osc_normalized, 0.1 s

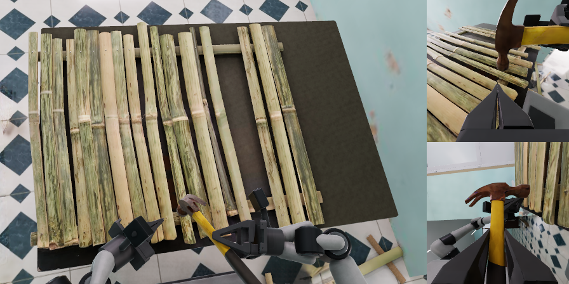R 284 -36 134, 20 98 3, -8 5 -100, 26. L 334 76 65, 49 -78 -39, -85 -53 0, 0. Camera 229 98 870, 33 -20 -92, -13 -98 16

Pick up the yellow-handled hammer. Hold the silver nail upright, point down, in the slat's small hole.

[-0.002, -0.002, -0.002, 0.000, 0.000, 0.000, 1.00, 0.009, -0.013, -0.012, -0.004, -0.001, -0.002, 1.00]
